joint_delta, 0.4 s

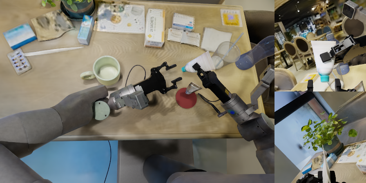R joints -25 13 -16 -114 43 6 25, 372 -31 207, 75 66 11, 57 -54 -62, 12. L joints -53 56 109 -95 -24 -52 18, 359 39 180, 39 -91 17, -83 -42 -35, 38. Camera 154 204 707, 27 -8 -96, -3 -100 8

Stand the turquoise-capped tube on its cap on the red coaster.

R474546502471430502484488 L557566465506521445470501
